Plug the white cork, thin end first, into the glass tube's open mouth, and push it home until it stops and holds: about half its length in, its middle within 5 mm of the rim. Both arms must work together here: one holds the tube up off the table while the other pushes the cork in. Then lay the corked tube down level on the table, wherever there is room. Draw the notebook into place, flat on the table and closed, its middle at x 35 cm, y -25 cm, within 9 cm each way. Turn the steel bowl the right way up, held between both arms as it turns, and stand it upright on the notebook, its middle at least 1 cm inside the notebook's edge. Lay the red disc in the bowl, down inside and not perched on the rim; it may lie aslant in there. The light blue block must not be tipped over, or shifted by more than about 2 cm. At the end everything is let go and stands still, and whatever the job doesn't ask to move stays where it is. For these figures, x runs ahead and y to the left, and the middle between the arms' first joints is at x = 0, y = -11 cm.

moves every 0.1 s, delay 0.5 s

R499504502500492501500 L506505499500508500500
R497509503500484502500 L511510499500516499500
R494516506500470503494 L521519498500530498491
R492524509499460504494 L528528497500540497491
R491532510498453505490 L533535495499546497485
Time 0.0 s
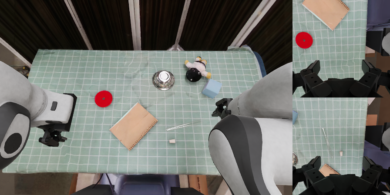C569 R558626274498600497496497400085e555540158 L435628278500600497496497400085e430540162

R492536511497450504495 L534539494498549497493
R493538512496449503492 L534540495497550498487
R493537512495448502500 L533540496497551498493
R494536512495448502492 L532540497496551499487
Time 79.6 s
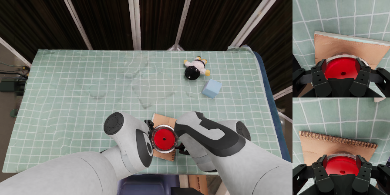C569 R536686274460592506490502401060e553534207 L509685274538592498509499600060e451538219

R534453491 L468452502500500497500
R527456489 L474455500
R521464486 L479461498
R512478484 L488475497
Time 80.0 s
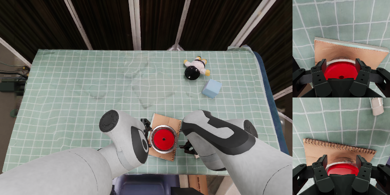C569 R541686274460592505491502400060e554534207 L506686275538592497508500600060e450538220

R506489483497501499500 L494486498
R502497482496501499500 L499494499
R501501481495501499500 L501497500
R502501482495501499500 L502497502
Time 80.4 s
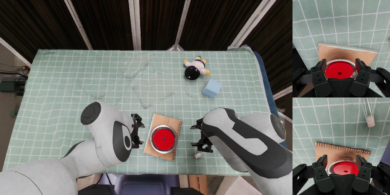C569 R553674276459591505492502400060e555533195 L495675278539592496509500600060e441534209

R502500483495501499500 L502497502
R502500484496501499500 L502497503
R502500484496501499500 L502497503
R502500484496501499500 L502497503
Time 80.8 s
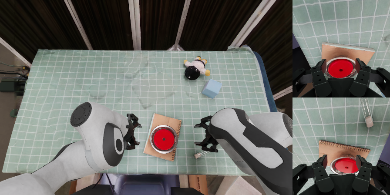C569 R554670276458591507491504400060e554533189 L493670277540592497509499600060e437533202

R502500484496501499500 L502497503
R502500484496501499500 L502497503
R501499486497501499500 L502497503
R500497490 L503496503
R499497495 L504496504
R499497498 L504496503
R499498499 L504497502
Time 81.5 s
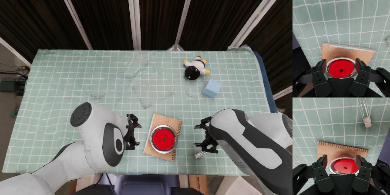C569 R554670275458591506491503400060e554533189 L493671276539592497509499600060e437533202

L504498502
L503498502
L503498502
L503498502
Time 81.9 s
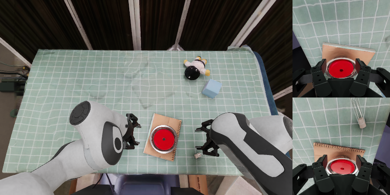C569 R555670272459591504490500401060e554533187 L492670277540592496509500600060e437533202

L503498501
L504498501
L503498501
L503498501
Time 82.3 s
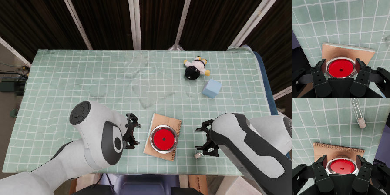C569 R555670271459591504490500400060e554533186 L492670277540592496509500600060e437533202

L503498501
L503498501
L503499501
L502499501
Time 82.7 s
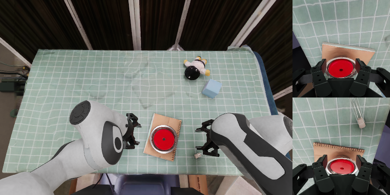C569 R555670271459591504490500400060e554533186 L492670277540592496509500600060e437533202

L502499501
hold
hold
hold
hold
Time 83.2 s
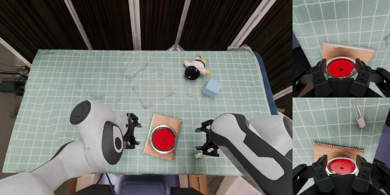C569 R555669271459591504490500400060e554533186 L493670277540592496509500600060e437533202

hold
hold
hold
hold
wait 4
